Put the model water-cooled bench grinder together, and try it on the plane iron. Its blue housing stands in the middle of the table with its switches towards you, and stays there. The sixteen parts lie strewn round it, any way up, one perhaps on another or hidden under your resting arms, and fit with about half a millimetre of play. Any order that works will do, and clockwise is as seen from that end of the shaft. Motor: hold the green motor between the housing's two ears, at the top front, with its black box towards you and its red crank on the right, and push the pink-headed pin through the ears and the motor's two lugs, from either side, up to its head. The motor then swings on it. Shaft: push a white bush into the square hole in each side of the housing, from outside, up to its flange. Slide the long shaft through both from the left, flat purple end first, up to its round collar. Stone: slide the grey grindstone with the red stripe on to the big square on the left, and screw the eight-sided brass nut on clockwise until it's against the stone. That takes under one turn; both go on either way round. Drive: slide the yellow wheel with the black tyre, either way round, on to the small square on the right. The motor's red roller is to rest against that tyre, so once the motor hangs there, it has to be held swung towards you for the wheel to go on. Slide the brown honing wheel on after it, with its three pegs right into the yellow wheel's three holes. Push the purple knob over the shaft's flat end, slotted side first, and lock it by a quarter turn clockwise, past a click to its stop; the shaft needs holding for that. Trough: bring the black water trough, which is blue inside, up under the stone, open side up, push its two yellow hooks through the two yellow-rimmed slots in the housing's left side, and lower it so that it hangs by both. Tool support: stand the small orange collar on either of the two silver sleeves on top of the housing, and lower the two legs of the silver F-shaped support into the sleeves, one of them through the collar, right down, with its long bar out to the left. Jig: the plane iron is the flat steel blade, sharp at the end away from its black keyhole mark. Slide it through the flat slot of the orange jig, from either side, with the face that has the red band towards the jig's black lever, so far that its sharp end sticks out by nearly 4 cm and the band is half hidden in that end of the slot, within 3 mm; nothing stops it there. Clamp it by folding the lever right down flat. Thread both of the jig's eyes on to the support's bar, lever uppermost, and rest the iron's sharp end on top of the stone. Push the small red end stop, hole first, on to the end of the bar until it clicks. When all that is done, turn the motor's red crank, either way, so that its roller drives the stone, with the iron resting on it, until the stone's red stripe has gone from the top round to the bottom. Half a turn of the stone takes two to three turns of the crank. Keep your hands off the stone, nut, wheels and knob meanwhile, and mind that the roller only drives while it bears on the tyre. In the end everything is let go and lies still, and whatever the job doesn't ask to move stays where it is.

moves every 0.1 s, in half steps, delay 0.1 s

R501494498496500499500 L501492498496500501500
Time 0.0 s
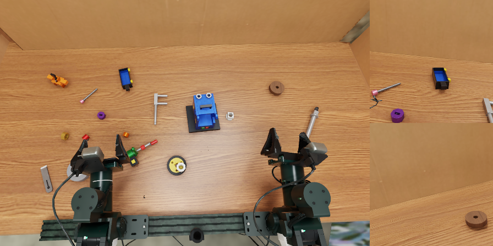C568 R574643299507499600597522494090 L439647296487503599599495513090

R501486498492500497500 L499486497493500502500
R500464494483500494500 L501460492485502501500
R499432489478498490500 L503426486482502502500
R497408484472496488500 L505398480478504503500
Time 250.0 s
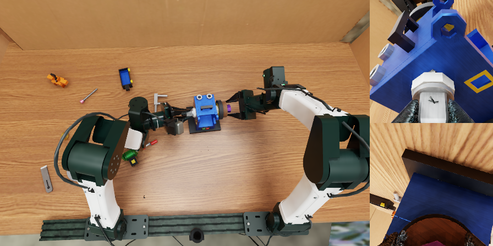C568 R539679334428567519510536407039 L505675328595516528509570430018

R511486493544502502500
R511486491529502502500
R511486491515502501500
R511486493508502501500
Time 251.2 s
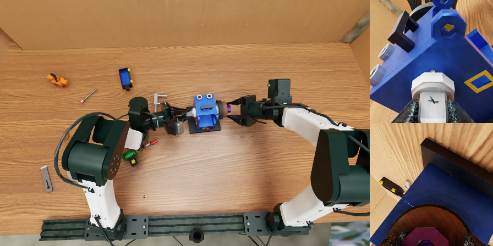C568 R539677333426559532509556417039 L505675328595516528509570430018

R504500506
R504500506
R505500504
R505500504
R505500504
R505502504
R505502504
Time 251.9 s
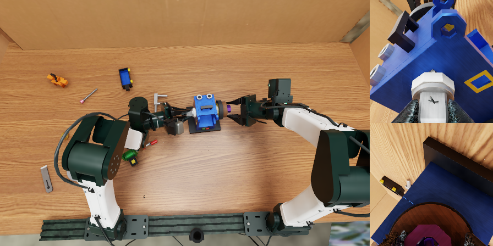C568 R539677333426559532509556418039 L505675328595516528509570429018

R505502504
R505502504
R503502503
R503502503
R503504503
R503502503501502498461
R501502503501502498461
R500502500501500498473
R500502500501500498473
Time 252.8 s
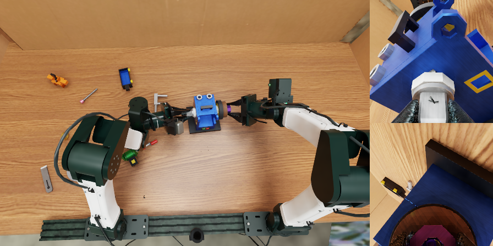C568 R540677333426559533509557418028 L505675328595516528509570429018

R500502500501500498473
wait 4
R496502499484500499490
R491502497470498496490
R492502499461498495490
R491502501460498501490
R491504501457498502490
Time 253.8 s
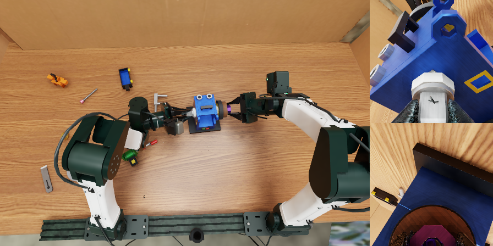C568 R540677333430567523511543410028 L505675328595516528509570429018

R492504499457498502490
R492504499457500502490
R492504499457500502490
R492504499455500501490
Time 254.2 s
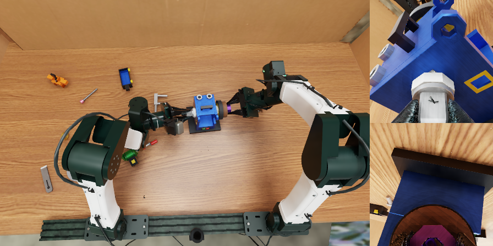C568 R540677333432573506512519403028 L505675328595516528509570429018

R492504499453502501490
R492504499453502501490
R492504499453502501490
R492504499467502503490
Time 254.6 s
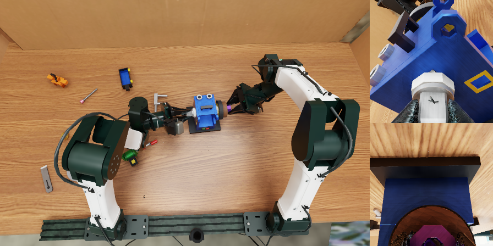C568 R540677332434574487512494401028 L505675328595516528509570429018

R492504499484504505490
R492504499492504506490
R492504499492504506490
R492504499492504506490
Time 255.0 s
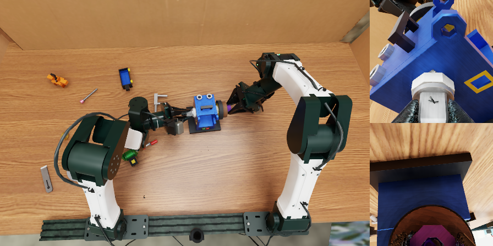C568 R540677332434573482512487402028 L505675328595516528509570429018

R492504499492504506490
R492504499492504506490
R492504499492504504490
R492504499494504504490
R492504499494502504490
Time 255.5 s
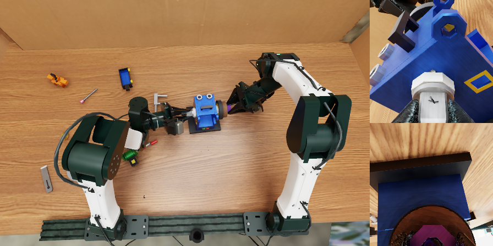C568 R540677332434573482512486402028 L505675328595516528509570429018

R494504500494502504490
R496504501
R496504501
R496504499
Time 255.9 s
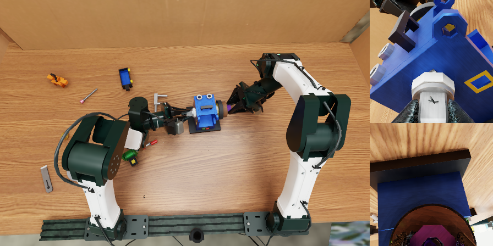C568 R540677332433571481511484402028 L505675328595516528509570429018

R496504499
R496504499
R496504499
R496504499
R496504499
R496504499
R496504499
R498502499486500497490
R499500497472500497490
R500502500478500497490
R500502500489500496490
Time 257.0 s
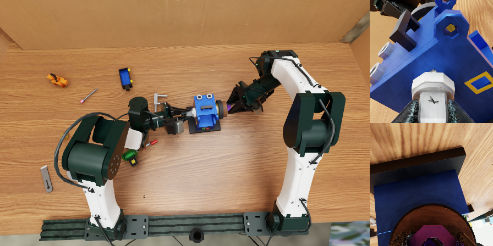C568 R540677332433569475511476404028 L505675328595516528510568427018

R498502499495502496490 L499500502508502503490
R500502500495502496490 L499500502508502503490
R500502500495502496490 L499500502508502503490
L499500502509502503490
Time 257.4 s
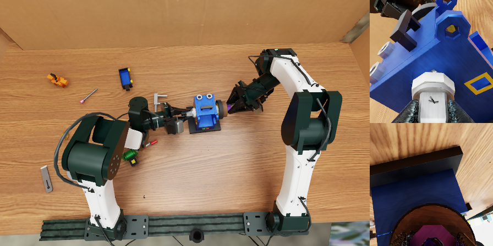C568 R540677332433569473512474404028 L505675328595516528510567426018

L499500502509500503490
L499500502509500503490
R498502499497502497514 L499500502509500503490
R500502500497502497514 L499500502509500503490
R500502500497502497511 L499500502509500503490
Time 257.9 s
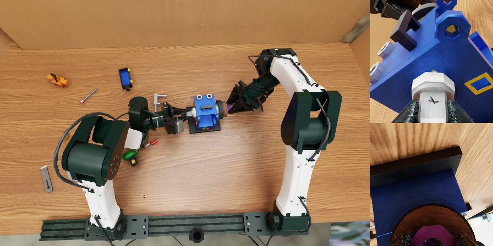C568 R540677332433569473511473404029 L505675328595516528510567426018

R504494501
R504492501507496498500
R504492501507496498500
R520492505508496501500
